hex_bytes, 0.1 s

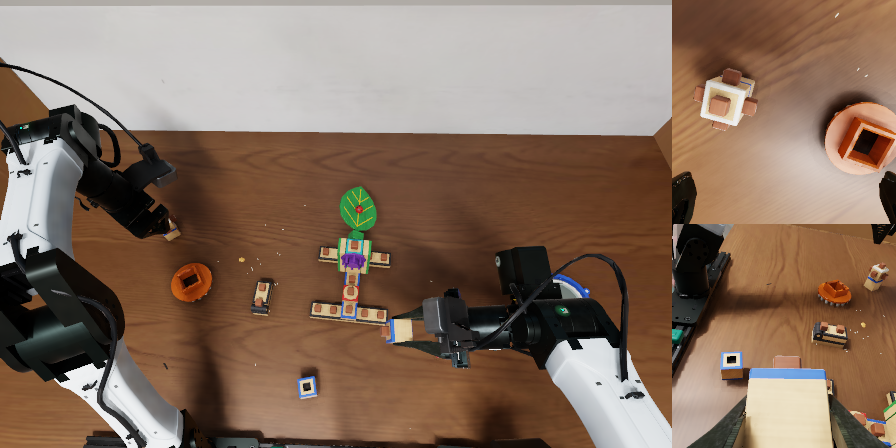R 86 545 126, -93 36 4, 0 -12 99, 31. L -371 599 357, 10 99 12, 79 0 -62, 86. Camera 754, -2 87 49, 100 2 0

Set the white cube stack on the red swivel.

800800800800800800FFF7AC7408947F282B88807B
